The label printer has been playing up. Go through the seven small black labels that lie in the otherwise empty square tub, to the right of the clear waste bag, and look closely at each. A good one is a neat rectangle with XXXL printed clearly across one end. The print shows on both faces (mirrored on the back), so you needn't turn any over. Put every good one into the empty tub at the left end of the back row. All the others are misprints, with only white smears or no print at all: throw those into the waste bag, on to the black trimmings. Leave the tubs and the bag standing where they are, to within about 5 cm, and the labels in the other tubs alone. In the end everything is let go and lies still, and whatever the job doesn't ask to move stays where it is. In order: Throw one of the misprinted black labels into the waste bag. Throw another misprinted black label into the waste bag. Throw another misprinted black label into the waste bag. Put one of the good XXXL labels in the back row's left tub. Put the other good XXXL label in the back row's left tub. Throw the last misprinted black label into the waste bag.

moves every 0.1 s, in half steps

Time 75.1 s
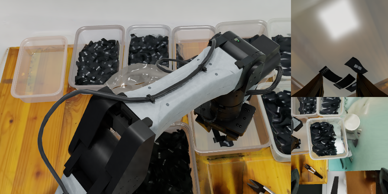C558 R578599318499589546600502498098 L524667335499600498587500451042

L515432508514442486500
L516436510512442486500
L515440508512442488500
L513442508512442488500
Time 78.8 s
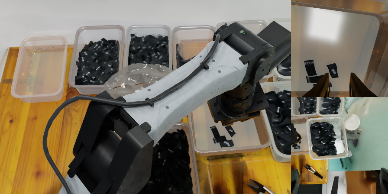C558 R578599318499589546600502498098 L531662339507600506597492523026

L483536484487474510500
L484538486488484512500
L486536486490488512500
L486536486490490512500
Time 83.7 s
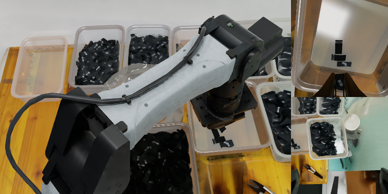C558 R578599318499589546600502498098 L522653333503600503595496532013

L453380553534504469500
L446402557532506471500
L446420557531508475500
L443432555531508477500
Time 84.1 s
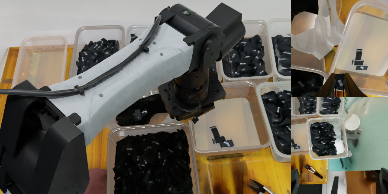C558 R578599318499589546600502498098 L507648336504600506594494533013

L446434557533508477500
L444432557535510477500
L444430559537510476500
L446440561536510481500
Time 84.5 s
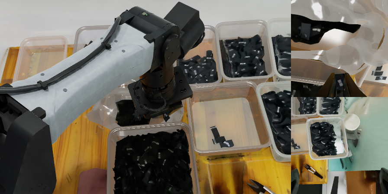C558 R578599318499589546600502498098 L493649338504600507594494533012

L446450561532510485500
L456472557525510488500
L462488554519510491500
L475502550515510494500
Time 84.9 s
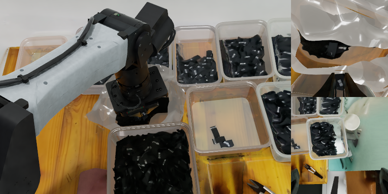C558 R578599318499589546600502498098 L483652341502600506595496532012

L487522546510510497500
L498530541508510497500
L504532538506508497500
L508506539513506492500
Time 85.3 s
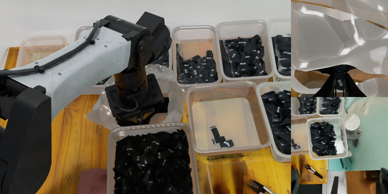C558 R578599318499589546600502498098 L481661342498600499595502530012

L510490541519504489500
L512476543520504487514
L512476541520504487514
L510474539521504489509
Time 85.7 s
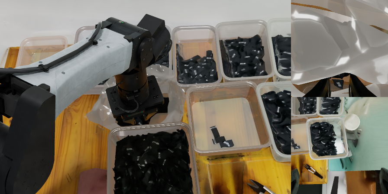C558 R578599318499589546600502498098 L481662342498600499595502530025

L510474539521504489500
L510474539521504489500
L510474539519504489500
L513452532522502487500
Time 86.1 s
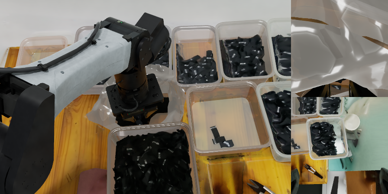C558 R578599318499589546600502498098 L481662344500600501596500529025

L514432524524502486500
L526408514526502484500
L538392509526502484500
L559400499520502487500
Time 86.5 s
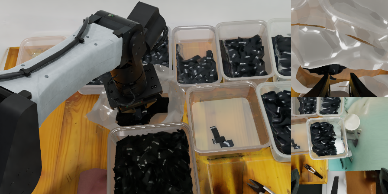C558 R578599318499589546600502498098 L483654346504599510596493528025

L576410493514502488500
L590426480507502491500
L589446473501498494500
L584470469493496497500
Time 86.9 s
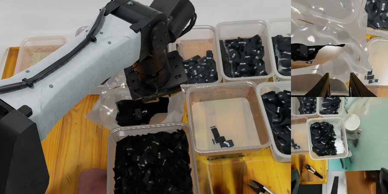C558 R578599318499589546600502498098 L497644345511598516596486523025

L582496468488494502500
L580514466484494504500
L580518464485494506500
L574528465487494506500
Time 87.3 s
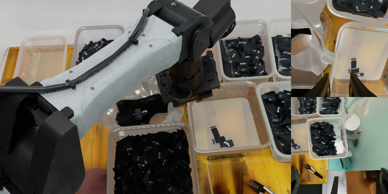C558 R578599318499589546600502498098 L510646342509599511597488522025

L564536468489494506500
L541530474491492505500
L530530481491492505500
L524526486492492503500
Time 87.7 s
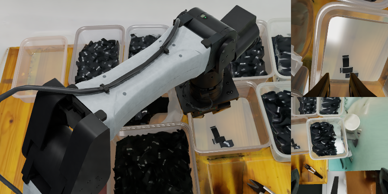C558 R578599318499589546600502498098 L516653340506600507597492523025

L525526488494494503500
L524526484494496503500
L524518486
L523512489496498501500
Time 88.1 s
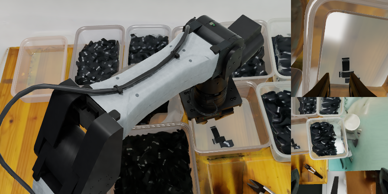C558 R578599318499589546600502498098 L518657338504600505597495524025

L521510493
L521512493498496500500
L519516489496496503500
L521516491
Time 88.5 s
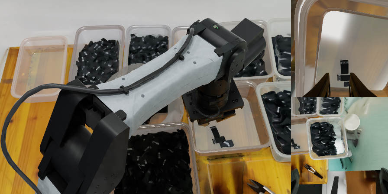C558 R578599318499589546600502498098 L519660339503600504597496524025

L519510491
L515504492
L515498492
L515498494
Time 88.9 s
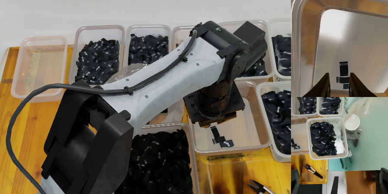C558 R578599318499589546600502498098 L519661338502600503597497524025

L515496494
L511498492
L503500491
L497502494
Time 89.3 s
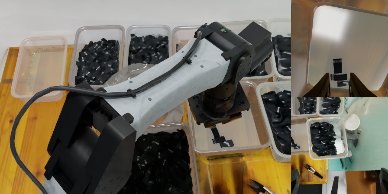C558 R578599318499589546600502498098 L521661338503600504597496525025

L495502497
hold
hold
hold
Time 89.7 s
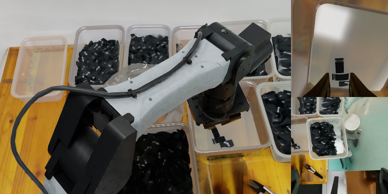C558 R578599318499589546600502498098 L521661337503600503597497526025

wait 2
L501504496498500500500
L501508492496498503500
L501518492
L501524494497500505500
L501520494
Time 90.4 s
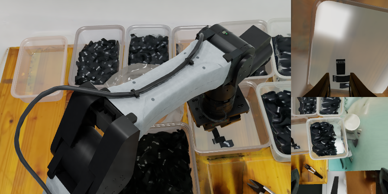C558 R578599318499589546600502498098 L521663337501600501596499526025

L501522496497500505500
L502520498
L504518497
L502516498498500502500
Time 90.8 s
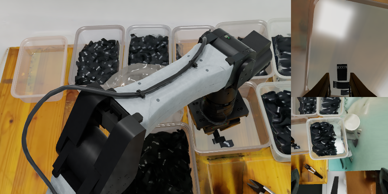C558 R578599318499589546600502498098 L521666336499600500596501527025

L502518498
L504520497498502502500
L504518499
L504512499
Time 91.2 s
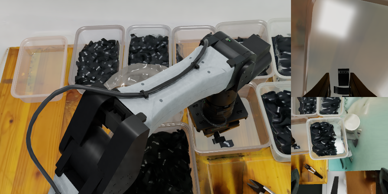C558 R578599318499589546600502498098 L520668336498600499596502527025

L504508499
L504508499
L504508501
L504508499
L504508499
L504508499
L504508499
L504508499
L504508501
L504508501
L502506502
L502506502
L500506500
L500506500
L500506498
L500506498
L500506498
L498506498498500502495
L500506498498500502495
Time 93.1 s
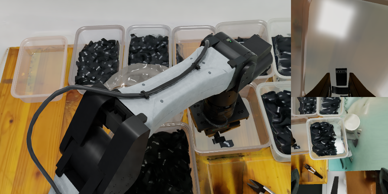C558 R578599318499589546600502498098 L521668336499600499597501526022

L498506498498500502490
L498506498498500502490
L496506499496498503491
L494506499496498503493
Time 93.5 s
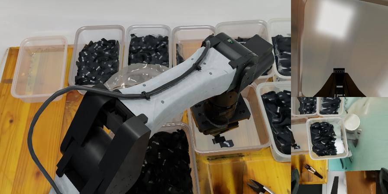C558 R578599318499589546600502498098 L522668336499600500597501526011

L494506499496498503494
L494506499496498503495
L492506499496498503495
L492506499496498503505
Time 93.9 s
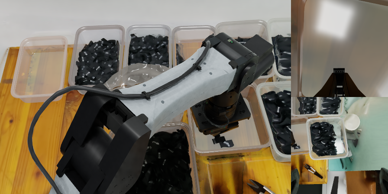C558 R578599318499589546600502498098 L522668336499600500597501526011

L492506499
L492506499
L492506499
L494506499
L492506499
L492506499
L492506499
L496488501500498500500
L499472504502498498500
L501446506507498493500
L505420509510498488500
L499388508516498483500
L493356507519498479500
L495358507519500479500
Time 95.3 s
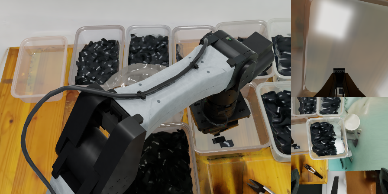C558 R578599318499589546600502498098 L522663336502600502597498526011

L481342509521500477500
L465342507521500477500
L439358511520500483500
L424366519518500483500
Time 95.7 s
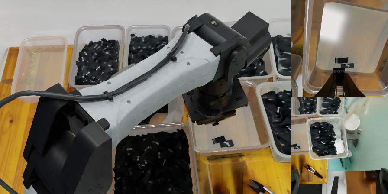C558 R578599318499589546600502498098 L518649335508599508597491524011

L425388525516498485500
L415414527513498492500
L410430523511500494500
L418436520510502497500
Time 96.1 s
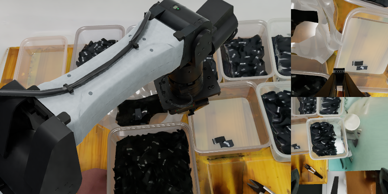C558 R578599318499589546600502498098 L506645338507599508596492526011

L415434525511502494500
L413432525513504494500
L416434519513504494500
L414434523513504494500
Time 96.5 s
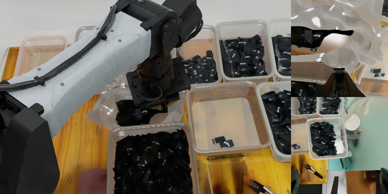C558 R578599318499589546600502498098 L495645341504600506596494526011

L413436525515504494500
L418440522516504496500
L416440521516502496500
L414440523516504496500
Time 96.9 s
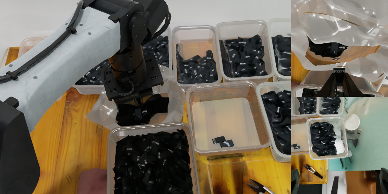C558 R578599318499589546600502498098 L483645344503600506596496526011

L420440522516504496500
L412440523516504496500
L410442521516504498500
L418442518516504498500
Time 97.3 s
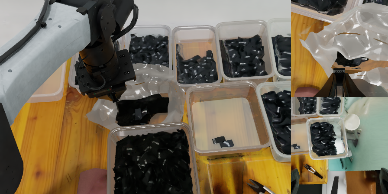C558 R578599318499589546600502498098 L468645347502600505596497526011

L416444523518504497500
L415448527518504499500
L421448526518504499500
L420450532516504500500
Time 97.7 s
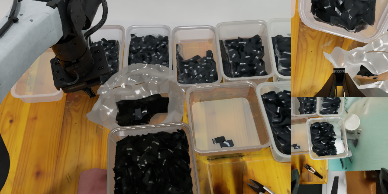C558 R578599318499589546600502498098 L458646350501600506596497527011

L418454536516506500500
L425458538516504502500
L424462548516504502500
L426472558514504502500
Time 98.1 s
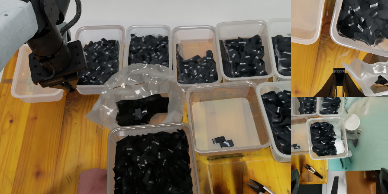C558 R578599318499589546600502498098 L446645355500600508597498526011

L432476557514504502500
L427482555512504502500
L425484556510504502500
L431482555512504502500
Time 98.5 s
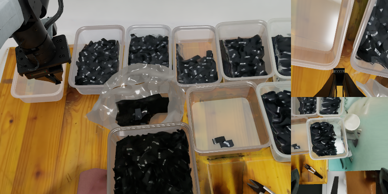C558 R578599318499589546600502498098 L436649363500600508597498525011

L432496548509502503500
L436508544505502503500
L444506543505502503500
L449518538500502502500
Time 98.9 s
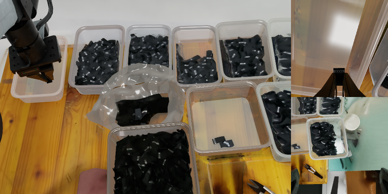C558 R578599318499589546600502498098 L428657368499600505597500525011

L452526531498502502500
L458522529500502502500
L463520522500500502500
L467512521502500502500
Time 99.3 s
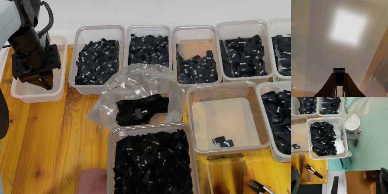C558 R578599318499589546600502498098 L425667371500600499597501524011

L471494524506500501500
L474490518506500501500
L475490512504498501514
L475488510504498501512
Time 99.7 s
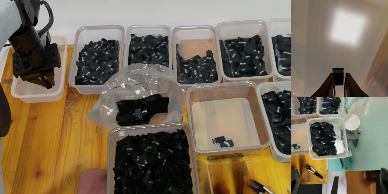C558 R578599318499589546600502498098 L425668372500600499597500523015

L475488508504498501507
L473490506
L473490506
L475490506
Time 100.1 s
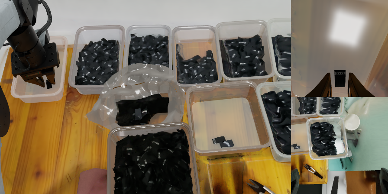C558 R578599318499589546600502498098 L424668372501600500597499523023

L482464503509498503500
L494438501513500504500
L508402501521500503500
L516364500529502504500
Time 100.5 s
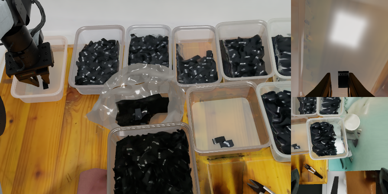C558 R578599318499589546600502498098 L421666373500600502597500524023

L526332496537502503500
L524356498533502503500
L527364494531500502500
L556388480522502499500
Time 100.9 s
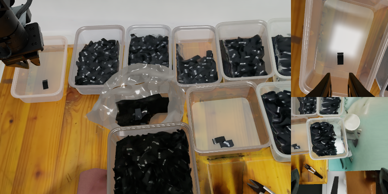C558 R578599318499589546600502498098 L421649373498599515597498524023

L582394466518502497500
L603406456514500496500
L606420452511498494500
L588442454507496493500
